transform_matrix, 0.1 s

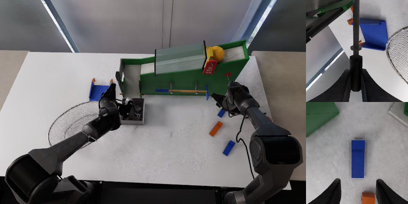R 394 -304 83, 21 -15 -97, -55 -83 1, 43. L 368 244 191, 69 36 -62, -72 33 -61, 14. Camera 3 0 875, 46 5 -89, 6 -100 -2
right matrix: 0.807 -0.554 0.207 0.394 -0.534 -0.833 -0.148 -0.304 0.254 0.009 -0.967 0.083; gripper: 0.043
left matrix: 0.015 -0.720 0.694 0.368 -0.870 0.333 0.364 0.244 -0.493 -0.609 -0.621 0.191; gripper: 0.014

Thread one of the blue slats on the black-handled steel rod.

right matrix: 0.806 -0.552 0.213 0.402 -0.532 -0.834 -0.147 -0.309 0.259 0.006 -0.966 0.055; gripper: 0.044
left gripper: 0.000
